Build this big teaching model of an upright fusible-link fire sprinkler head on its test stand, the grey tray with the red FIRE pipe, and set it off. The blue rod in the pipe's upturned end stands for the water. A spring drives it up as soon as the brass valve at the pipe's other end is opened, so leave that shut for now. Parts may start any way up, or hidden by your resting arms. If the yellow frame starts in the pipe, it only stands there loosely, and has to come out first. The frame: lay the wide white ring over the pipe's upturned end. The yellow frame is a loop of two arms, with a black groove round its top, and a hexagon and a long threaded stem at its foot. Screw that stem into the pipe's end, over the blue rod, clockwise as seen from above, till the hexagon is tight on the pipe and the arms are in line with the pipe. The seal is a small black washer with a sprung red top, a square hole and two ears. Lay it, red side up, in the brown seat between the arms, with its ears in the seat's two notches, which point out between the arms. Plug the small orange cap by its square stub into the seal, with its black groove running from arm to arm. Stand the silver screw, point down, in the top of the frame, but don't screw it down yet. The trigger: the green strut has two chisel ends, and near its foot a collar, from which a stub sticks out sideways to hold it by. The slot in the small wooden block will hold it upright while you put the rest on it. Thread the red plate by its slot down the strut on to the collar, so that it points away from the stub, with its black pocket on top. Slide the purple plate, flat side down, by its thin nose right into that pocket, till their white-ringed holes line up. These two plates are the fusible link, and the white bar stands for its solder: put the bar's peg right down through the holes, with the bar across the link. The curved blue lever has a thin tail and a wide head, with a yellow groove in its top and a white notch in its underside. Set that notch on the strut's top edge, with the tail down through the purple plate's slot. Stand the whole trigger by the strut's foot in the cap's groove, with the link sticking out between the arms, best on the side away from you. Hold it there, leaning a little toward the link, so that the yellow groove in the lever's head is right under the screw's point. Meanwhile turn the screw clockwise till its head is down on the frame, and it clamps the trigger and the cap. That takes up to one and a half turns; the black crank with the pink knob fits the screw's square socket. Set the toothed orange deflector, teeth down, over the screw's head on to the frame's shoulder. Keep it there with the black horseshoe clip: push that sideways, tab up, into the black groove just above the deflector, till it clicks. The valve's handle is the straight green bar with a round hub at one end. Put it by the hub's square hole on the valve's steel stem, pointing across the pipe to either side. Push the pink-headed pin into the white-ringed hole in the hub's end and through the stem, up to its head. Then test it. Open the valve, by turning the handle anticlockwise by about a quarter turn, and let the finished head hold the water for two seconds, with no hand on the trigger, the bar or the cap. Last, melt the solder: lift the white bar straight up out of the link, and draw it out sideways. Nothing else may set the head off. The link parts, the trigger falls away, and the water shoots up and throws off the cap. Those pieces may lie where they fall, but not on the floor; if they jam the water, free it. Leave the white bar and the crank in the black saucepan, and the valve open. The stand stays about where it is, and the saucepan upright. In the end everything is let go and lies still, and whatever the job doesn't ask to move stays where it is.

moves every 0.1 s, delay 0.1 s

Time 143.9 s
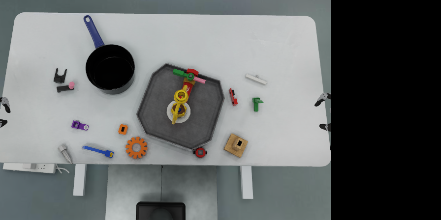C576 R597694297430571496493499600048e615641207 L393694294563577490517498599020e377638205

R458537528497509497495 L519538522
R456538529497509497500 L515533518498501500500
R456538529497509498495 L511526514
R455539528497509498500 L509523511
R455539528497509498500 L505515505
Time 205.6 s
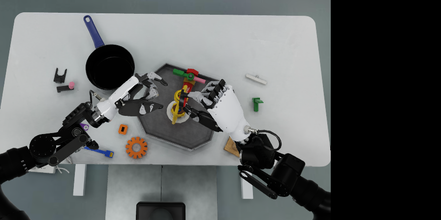C576 R508665297401502512502405532035e602688230 L499664298581448474520482596044e393665249

R498499499499501503490 L506498497e502509500
L501498499e500507498
hold
hold
hold
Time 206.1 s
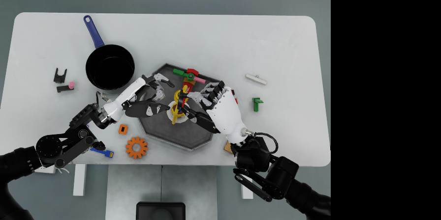C576 R507665297401499513505406532035e600692228 L500664298581448473520482596044e396668250

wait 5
L507502499498501500500
L513504499496501501500
L513504499497500501500
L510502499e505513500
L509502499e504516499
L507505499
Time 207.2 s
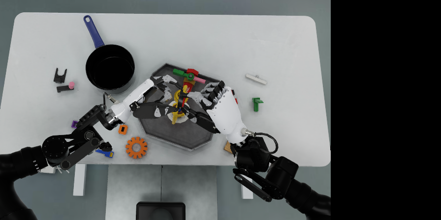C576 R507665297401499513505406532035e600692229 L506665297581448474521485597045e398670251

L504503500
hold
hold
hold
hold
L500499501500500500460
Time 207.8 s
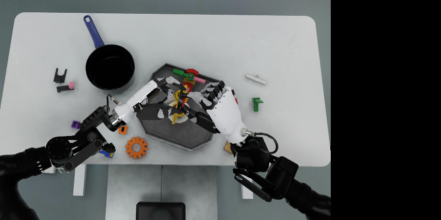C576 R507665297401499513505406532035e600692229 L507666297581448474521486597045e399673251

L500499500500500500460
L500500501500500500470
L500500501500500500470
L500500501500500500470
hold
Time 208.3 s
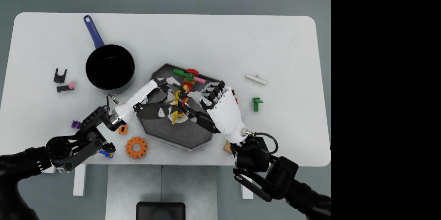C576 R508665297401499513505406533035e600692228 L507666297581447474522486597035e399673251

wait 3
R500500500500499500517
R500500500500499500517
R500500500500500499513
R501500501499501499505
hold
R501501502
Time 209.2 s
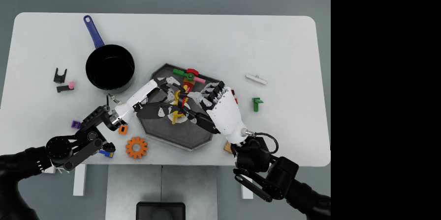C576 R507665296401499512505406533042e600692228 L507666297581448474522486597034e399673251

R501501502
R501501502
R501501502
R501501502
R501501502
R501501502
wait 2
R510500499
R519499497
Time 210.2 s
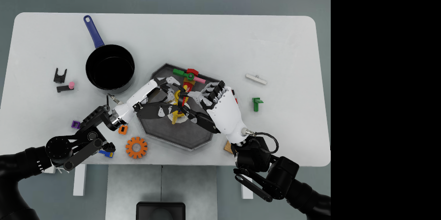C576 R508665297401500512504406533042e601692228 L507666297581448474521486597034e399673251

R530500495e511498476
R536501494e511499470
R523505497
R507505499
R500502499
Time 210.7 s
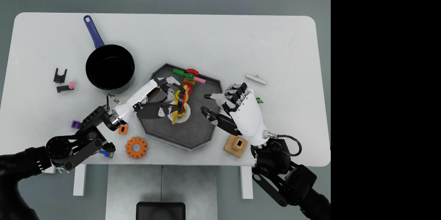C576 R520665295401500513504406533042e606690219 L507666297581448474521486597034e399672251

hold
hold
R500500501495495503500 L500500500493503499490
R500499502491490506500 L500500500485506498490
R500498504488486507500 L499498499480508497490
R499498504485483508500e494507505 L499498498477509496490
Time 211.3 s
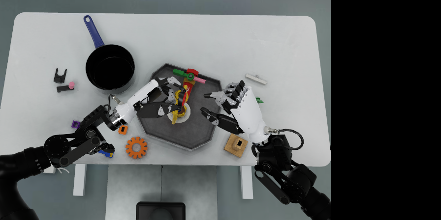C576 R520665295400495502505410543042e605690220 L507666297578442478527500596034e398672251

R499497504485483509500e492509507 L499499498476509496490
R500498504485483510500 L499499499476509497490
R499498504485483510500 L499499499476509497490
R499498505485483509500 L499498499477509496490
R498499504485483509505 L499498498477510496490
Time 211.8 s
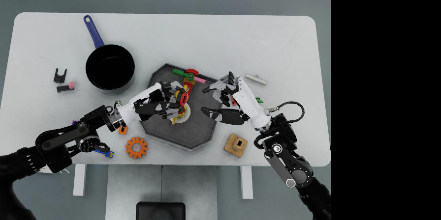C576 R519665297406477475499427569042e603692224 L507666297570429496544539581034e396670250

R498497504485483509505e488508513 L499499500476509497490
R498498504485482509500e485511513 L499498500476509497490
R499497505485483510500 L499498500477509496490
R498498505486485509500 L499498500477509496490
R497498504487486508500 L499499500476509496490
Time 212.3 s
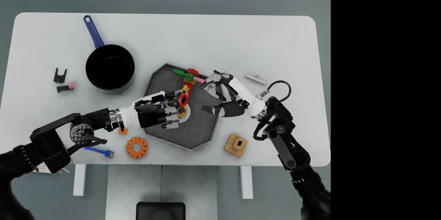C576 R519664298423454457484449584044e597694231 L507666296565426518560565547034e396669250

R497499503489488507500 L500498500477509497490
R497499502492490505500e487508507 L500499500478508497490
R489500500495495503500e486512503 L500498500483507497490
R481500497498499502500 L500499500487506498490
R485501496 L500500501489504498490
